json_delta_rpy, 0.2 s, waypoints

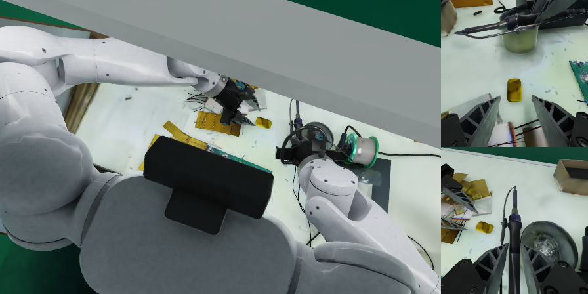R 305 -131 83, 63 21 -75, 30 -95 -1, 17. L 342 -4 29, 0 -70 -71, -100 0 0, 44. Camera 25 -25 834, 25 9 -96, 34 -94 0

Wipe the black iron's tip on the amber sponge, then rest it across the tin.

{"right": {"position": {"x": 6.6, "y": 1.8, "z": 5.4}, "rotation": {"roll": -0.4, "pitch": -1.0, "yaw": -2.7}, "grip": 0.00}, "left": {"position": {"x": 2.5, "y": 7.6, "z": 8.5}, "rotation": {"roll": -0.2, "pitch": -0.2, "yaw": 0.2}, "grip": 0.54}}
